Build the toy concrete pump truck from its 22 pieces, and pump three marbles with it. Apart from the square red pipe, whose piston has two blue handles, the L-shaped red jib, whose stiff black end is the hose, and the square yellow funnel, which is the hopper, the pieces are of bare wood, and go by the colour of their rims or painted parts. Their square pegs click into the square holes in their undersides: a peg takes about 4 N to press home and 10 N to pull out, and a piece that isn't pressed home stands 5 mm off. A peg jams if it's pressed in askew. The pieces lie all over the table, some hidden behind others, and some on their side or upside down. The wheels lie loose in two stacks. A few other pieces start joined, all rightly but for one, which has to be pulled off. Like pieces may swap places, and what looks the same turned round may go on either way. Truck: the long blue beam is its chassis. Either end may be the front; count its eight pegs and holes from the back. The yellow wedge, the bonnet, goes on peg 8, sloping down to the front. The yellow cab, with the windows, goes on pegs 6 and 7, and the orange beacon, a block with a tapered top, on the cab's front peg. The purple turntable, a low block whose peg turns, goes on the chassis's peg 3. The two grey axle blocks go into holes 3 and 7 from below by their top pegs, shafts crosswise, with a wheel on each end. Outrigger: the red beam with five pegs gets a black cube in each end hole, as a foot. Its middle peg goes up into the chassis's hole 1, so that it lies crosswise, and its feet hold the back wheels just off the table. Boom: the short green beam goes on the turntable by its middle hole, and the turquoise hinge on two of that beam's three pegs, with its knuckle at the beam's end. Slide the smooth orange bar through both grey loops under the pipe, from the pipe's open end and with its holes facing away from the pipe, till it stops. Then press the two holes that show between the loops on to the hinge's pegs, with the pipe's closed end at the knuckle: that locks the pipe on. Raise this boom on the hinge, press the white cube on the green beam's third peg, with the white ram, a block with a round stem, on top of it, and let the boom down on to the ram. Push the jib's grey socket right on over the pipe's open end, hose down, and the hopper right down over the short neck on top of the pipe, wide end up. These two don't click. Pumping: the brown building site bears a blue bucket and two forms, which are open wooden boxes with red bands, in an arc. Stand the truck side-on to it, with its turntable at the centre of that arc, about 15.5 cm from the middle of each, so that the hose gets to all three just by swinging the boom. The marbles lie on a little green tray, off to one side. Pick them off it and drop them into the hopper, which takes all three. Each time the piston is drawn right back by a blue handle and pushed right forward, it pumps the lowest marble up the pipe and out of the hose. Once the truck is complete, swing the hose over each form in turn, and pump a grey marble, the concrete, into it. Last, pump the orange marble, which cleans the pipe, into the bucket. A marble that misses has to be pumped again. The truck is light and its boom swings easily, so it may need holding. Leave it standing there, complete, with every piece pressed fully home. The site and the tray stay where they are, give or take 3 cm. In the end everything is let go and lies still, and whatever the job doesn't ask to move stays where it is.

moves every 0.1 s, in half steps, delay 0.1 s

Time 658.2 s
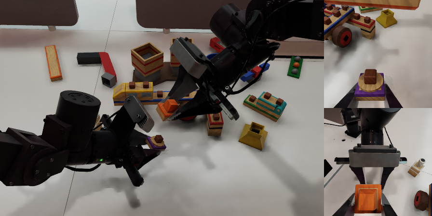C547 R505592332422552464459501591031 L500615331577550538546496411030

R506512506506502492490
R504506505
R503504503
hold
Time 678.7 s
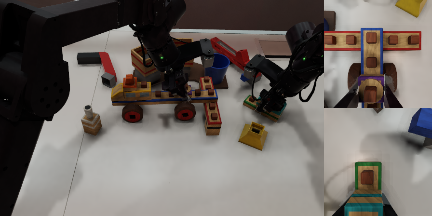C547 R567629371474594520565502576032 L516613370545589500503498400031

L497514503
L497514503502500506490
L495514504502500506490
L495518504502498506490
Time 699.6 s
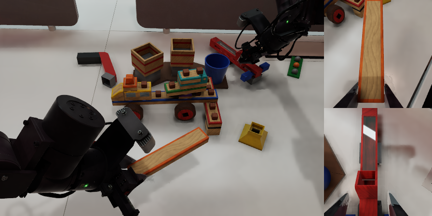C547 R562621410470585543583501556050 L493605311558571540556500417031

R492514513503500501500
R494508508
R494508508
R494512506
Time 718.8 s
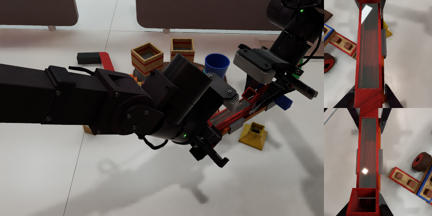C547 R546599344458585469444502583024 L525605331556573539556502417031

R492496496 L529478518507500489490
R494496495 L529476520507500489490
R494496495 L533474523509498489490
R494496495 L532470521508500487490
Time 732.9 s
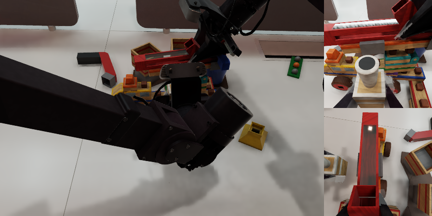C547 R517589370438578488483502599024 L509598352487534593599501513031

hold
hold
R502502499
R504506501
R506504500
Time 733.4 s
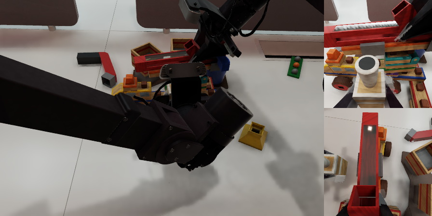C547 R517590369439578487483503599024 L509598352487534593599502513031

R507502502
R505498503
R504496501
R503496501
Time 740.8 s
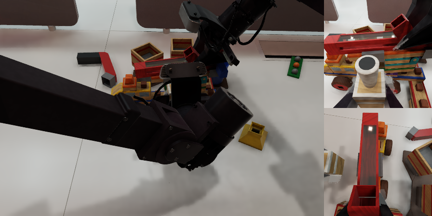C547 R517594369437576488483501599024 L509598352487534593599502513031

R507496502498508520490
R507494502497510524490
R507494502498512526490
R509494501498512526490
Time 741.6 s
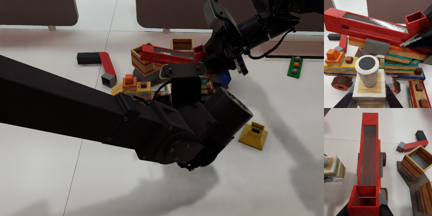C547 R520592369415553497496500600024 L509598352487534593599502513031

R509494501500512527490
R509494501500510527490
R509494501500510527490
R509496501500512527490
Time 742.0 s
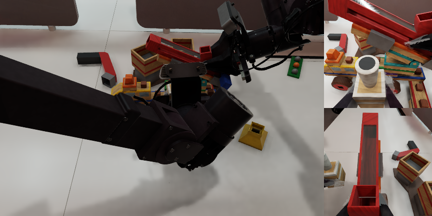C547 R522591368407537503503499600024 L509598352487534593599502513031

R509496501502512527490
R509496501502512527490
R509496501502512527490
R507496502502512527490
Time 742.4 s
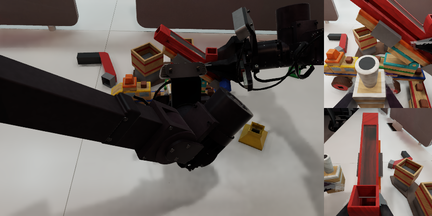C547 R524591368403520511511499599024 L509598352487534593599502513031

R507496502504512526490
R508496499504512526490
R508496499504512526490
R508494499505512528490
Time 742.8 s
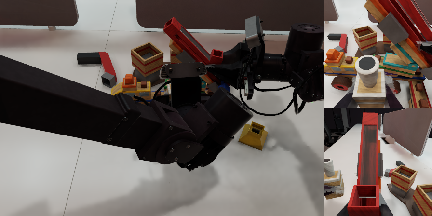C547 R525591367402503518518498598024 L509598352487534593599502513031

R505494503504508518490
R504494505501506508490
R502496506
R502496506
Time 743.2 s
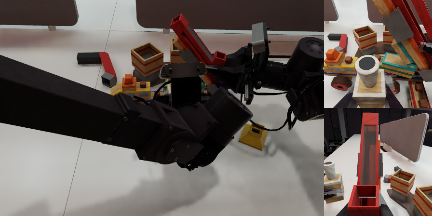C547 R526591366402496520520500598024 L509598352487534593599502513031

R502496506
R502496506
R502496506
R501496504
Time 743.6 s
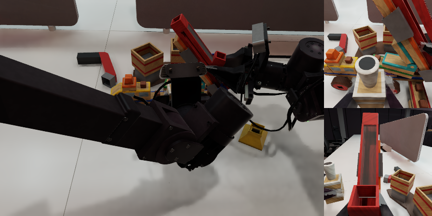C547 R526591366402496520520500598024 L509598352487534593599502513031

R501498504
R501498504
R501498504
hold
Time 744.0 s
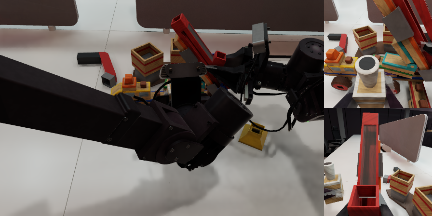C547 R526590366402495521521500598024 L509598352487534593599502513031

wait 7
L497500511499508498490
L495498523501516497490
L496494539501528496490
L499488549502538493490
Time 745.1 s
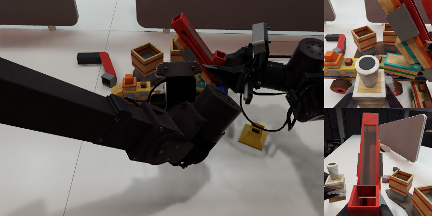C547 R526590367402495521522500598024 L507599356494534594600501506031

L502488552504540492490
L506488546505538494490
L511488528503528497490
L515490522503520497490
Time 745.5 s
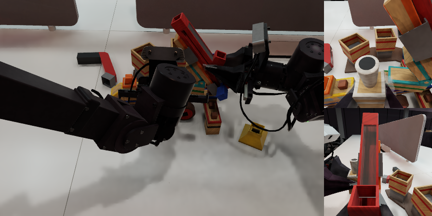C547 R526590367402495522522500598024 L505599365512534593599499487031

L515492520503514495490
L512494519501512496490
L514496517501508497490
L515498514501506497490
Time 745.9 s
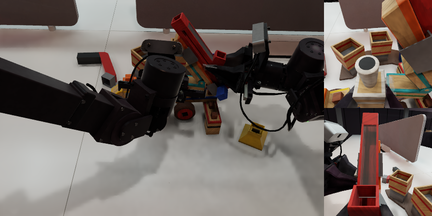C547 R526590367402495522522500598024 L506598369517534593598498482031

L512498513501506497490
L512496513501506497490
L513494515503506497490
L515496514501504497490
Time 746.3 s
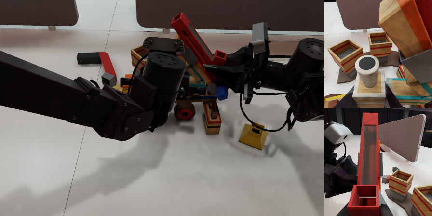C547 R526590367402495522522500598024 L507599371518534592598498482031

L513496508
L509496501
L506498498
L506498498
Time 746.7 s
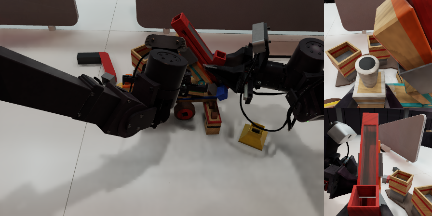C547 R526590367402495521521500598024 L507599372518533593598498482031

L506498500
L508498498
L506498498
hold
hold
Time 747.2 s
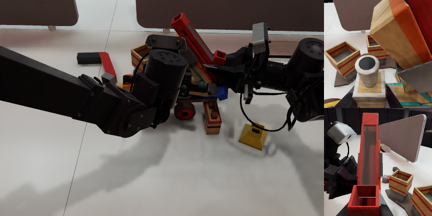C547 R526590367402495521521500598024 L508599372519534592598498480031

hold
hold
L501498502501502497490
L499498504
L500498506501504497490
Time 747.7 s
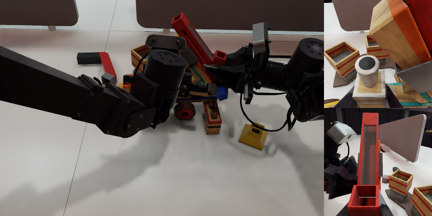C547 R526590367402495521521500598024 L508599372520533592598497480031

L500498506
hold
hold
hold
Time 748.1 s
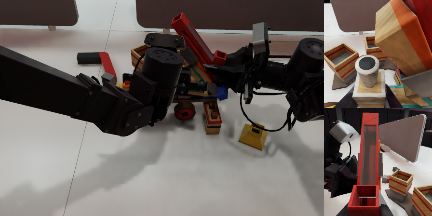C547 R526590367402495521521500598024 L508598373522532592598496478031

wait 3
L500504500
L500506500503498501490
L498508501
L496508499
L496508499
L496510499
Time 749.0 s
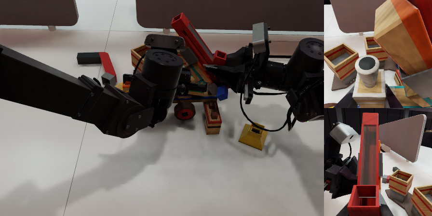C547 R526590367402495521521500598024 L508599373522531593598496478031

L497512499
L497512499
L496514499
L497516499
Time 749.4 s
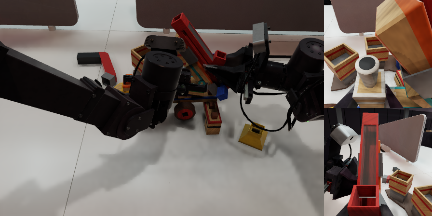C547 R526590367402495521521500598024 L508599374521530593598495479031

L497516497
L497516497
L497516497
L497516497
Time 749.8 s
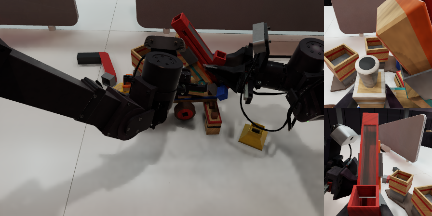C547 R526590367402495521521500598024 L508599374521529593598495479031

L497516497
L497516497
L500500500500500500490
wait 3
L499502498496500501490
L499502496493498504490
L499504496495498504490
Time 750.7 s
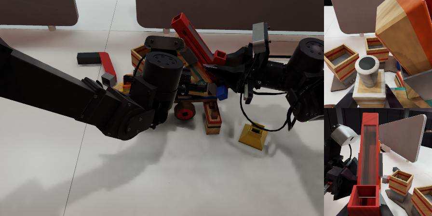C547 R526590367402495521521499598024 L508599374521531593598496480031

L496504495
L498504494
L498504494
L498504494
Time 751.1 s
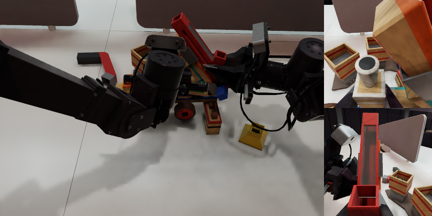C547 R526590367402495521521499598024 L508599374520531593598496480031

L498506494
L498506494
L498506494
L498506494
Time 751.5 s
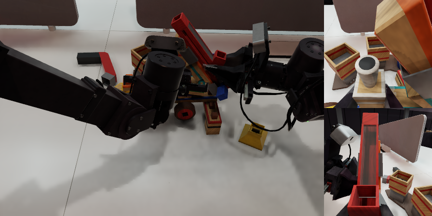C547 R526590367402495521521499598024 L508599373520531593598496481031

L499506496
L499506498
L500500500500500500490
hold
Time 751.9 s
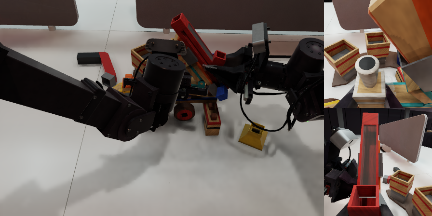C547 R526590367402495521521499598024 L508601372520533592598497480031

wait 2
L500502500
L500506500
L499510498498500501490
L499512498
L499514498
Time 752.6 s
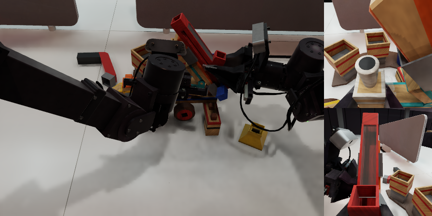C547 R526590367402495521521499598024 L508601372520533592598497480031

L499516498496500501490
L497518497
L497520497
L499518496
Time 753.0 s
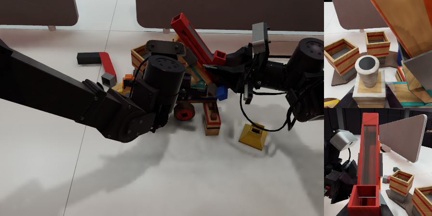C547 R526590367402495521521499598024 L508602372520532592598496480031

L499516496495502504490
L499514496495502504490
L499514496495502504490
L499514496495502504490
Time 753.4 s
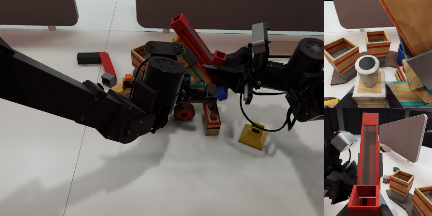C547 R526590367402495521521499598024 L508602372520533592598495480031

L499514496495502504490
L499514496495502504490
L499514496
L499514496
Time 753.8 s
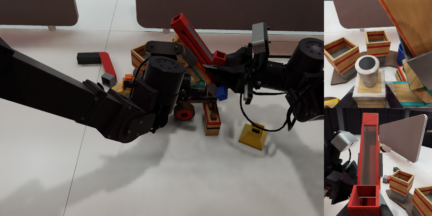C547 R526590367402495521521499598024 L508602372520533592598495481031

L499514496
L499514496
L499514496
L499508496497500503490
L499504498499500503490
L500500500
L500496500500500500490
hold
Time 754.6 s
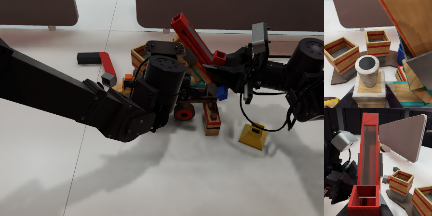C547 R526590367402495521521499598024 L508602372520534592598495481031

hold
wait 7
L501496502500500500514
L501496502500500500509
L501494502502500499506
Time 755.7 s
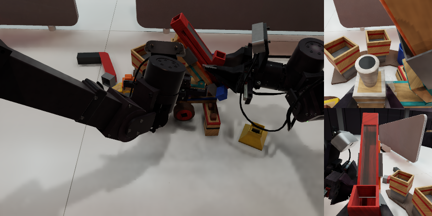C547 R526590367402495521521500598024 L507603372519535592598497481039

L503486503
L503486503
L503486503
L499482492
L497478478
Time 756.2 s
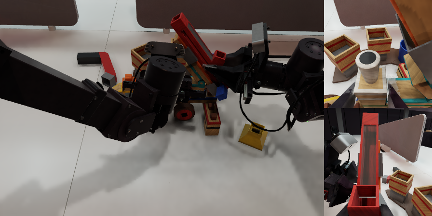C547 R526590367402495521521500598024 L507602371519535592598497480039

L492472463501500497500
L484472455497500499500
L462464466485504505500
L447460479474508510500
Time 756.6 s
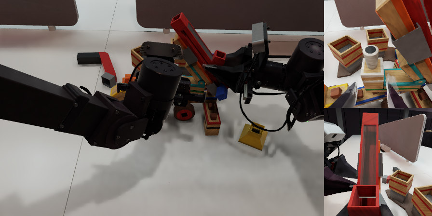C547 R526590367402495521521500598024 L504597363522538590597497477039

L463476491481506506500
R496500495501508497490 L466484498477508507500
R496500493500516494490 L455480504468512512500
R491500492497528490490 L443464512464514513500
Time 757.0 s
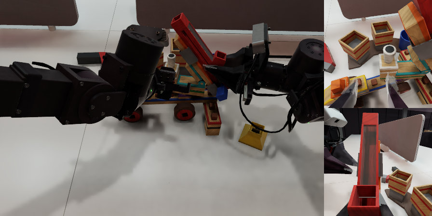C547 R526590366404497526526499596024 L495591363524553581596498473039

R488502489496534489490 L445472511463516516500
R486502490496538487490 L444494514462518518511
R486504490496538487490 L443504520462518518511
R489504491496534489490 L450526528464516518506
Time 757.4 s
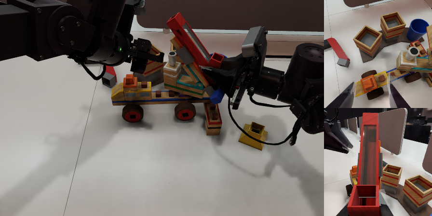C547 R524590364413505549549499587024 L483586368524572565594501465049

R489504493494532489490 L456540533468514517500
R492504496495524491490 L468538525476510512500
R492504496496524493490 L471538528480508510500
R490504495496528493490 L472540538482508510500
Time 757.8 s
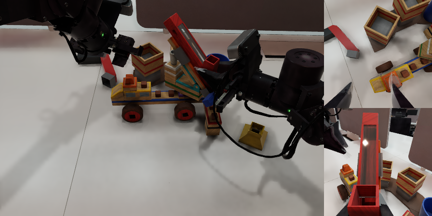C547 R522590363424512564564497577024 L476593374520584550591503459049

R491504497494524494490 L475540535483508507500
R493506498494524494490 L471542534482506510500
R493504498492526494490 L474538536482506510500
R493504498492526494490 L474540531483506507500
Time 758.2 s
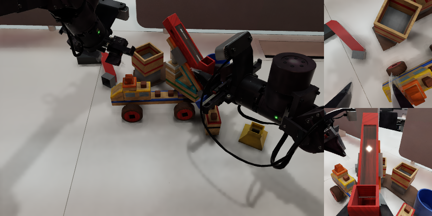C547 R520591363436517575576496565024 L470601382516590539590503456049

R497504499494516495490 L484524516489504504500
R500504500497506499490 L490516514490504503500
L489514518493504504500
L488520516490504503500
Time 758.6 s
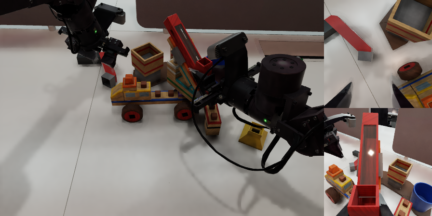C547 R520591362442519579580496560024 L467606386514593533588503453049

R498502501497500499490 L487518512490502503500
L490512509494502502500
L494512508494502502500
L495510510
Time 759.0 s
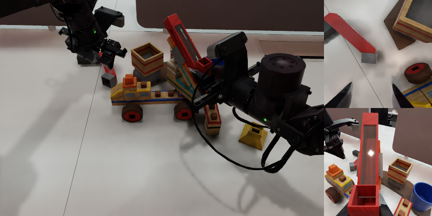C547 R520591363442520579580496560024 L465608388512595529588503452049

L492510509494502502500
L492510509494502502500
R500502500497500497490 L495508504
R499502503494500495490 L498504501
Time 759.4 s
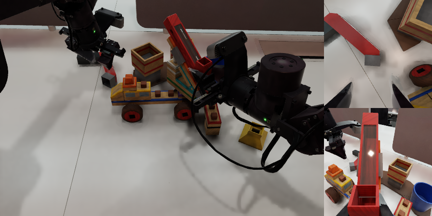C547 R520591363442521579580496560024 L464610389511596526587503451049

hold
hold
hold
R501504497
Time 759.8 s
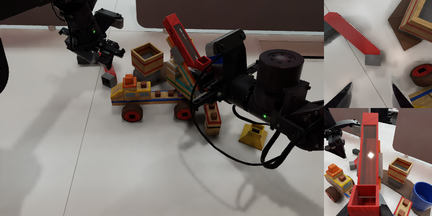C547 R519591363442522578580496560024 L464610390511596526587503451049

hold
hold
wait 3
L502524506499502498500
L504546511501506497500
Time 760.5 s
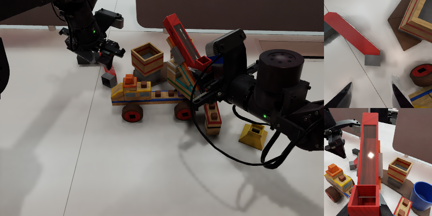C547 R519591363442522578580496560024 L464611390512596526587502451049

L505558515501506496500
L507548517503506495500
L507536517505506496500
L506528513503506497500
